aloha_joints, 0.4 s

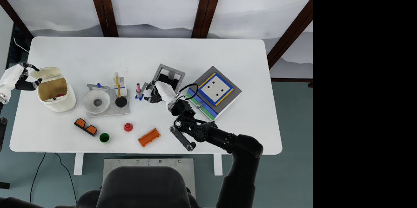R joints 65 -17 3 77 -52 -25 -25, 501 -8 148, 13 93 -34, 99 -13 1, 33, tips -55 122 177, -62 178 194, -61 125 142, -81 131 131, -100 135 121. L joints -36 64 -54 -72 66 -12 -2, 518 397 279, 42 -76 -50, 91 31 29, 29, tips 44 109 194, 51 167 207, 49 121 147, 71 121 140, 92 120 134. Camera 59 -41 1165, 36 -1 -93, 0 -100 1
[-0.628, 1.110, -0.945, -1.260, 1.159, -0.209, -0.033, 0.30, 0.044, 0.109, 0.194, 0.051, 0.167, 0.207, 0.049, 0.121, 0.147, 0.071, 0.121, 0.140, 0.092, 0.120, 0.134, 1.135, -0.292, 0.053, 1.350, -0.909, -0.442, -0.434, 0.36, -0.055, 0.122, 0.177, -0.062, 0.178, 0.194, -0.061, 0.125, 0.142, -0.081, 0.131, 0.131, -0.100, 0.135, 0.121]

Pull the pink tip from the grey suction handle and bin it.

[-0.628, 1.110, -0.945, -1.260, 1.159, -0.209, -0.033, 0.37, 0.044, 0.110, 0.194, 0.051, 0.167, 0.207, 0.049, 0.121, 0.147, 0.071, 0.121, 0.140, 0.092, 0.120, 0.134, 1.143, -0.251, 0.054, 1.319, -0.908, -0.445, -0.447, 0.54, -0.055, 0.120, 0.178, -0.062, 0.184, 0.194, -0.061, 0.125, 0.142, -0.081, 0.131, 0.131, -0.100, 0.135, 0.121]
